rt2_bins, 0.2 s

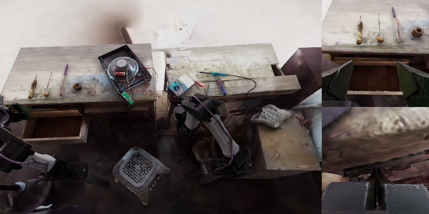R 407 -223 -106, 93 -22 -30, -21 -98 5, 0. L 290 634 143, 97 2 -25, 2 -100 1, 87. Camera -152 -49 933, 47 -2 -88, -3 -100 0

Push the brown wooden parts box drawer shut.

0 117 121 117 123 131 124 255 128 128 128 128 128 128 1
